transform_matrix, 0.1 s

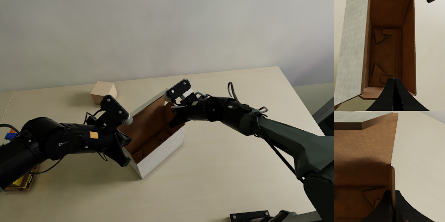R 371 -98 187, 53 40 -75, 60 -80 0, 2. L 248 56 245, 34 -45 -83, -80 -61 0, 0. Camera 4 -34 723, 57 -5 -82, -9 -100 0
right matrix: 0.600 0.603 0.526 0.371 0.454 -0.797 0.398 -0.098 0.659 0.000 -0.752 0.187; gripper: 0.002
left matrix: 0.502 -0.795 0.341 0.248 -0.658 -0.607 -0.446 0.056 0.562 0.000 -0.827 0.245; gripper: 0.000

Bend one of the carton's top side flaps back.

right matrix: 0.600 0.604 0.524 0.371 0.455 -0.797 0.398 -0.098 0.658 0.000 -0.753 0.187; gripper: 0.000
left matrix: 0.496 -0.790 0.359 0.253 -0.643 -0.613 -0.459 0.047 0.583 -0.003 -0.812 0.250
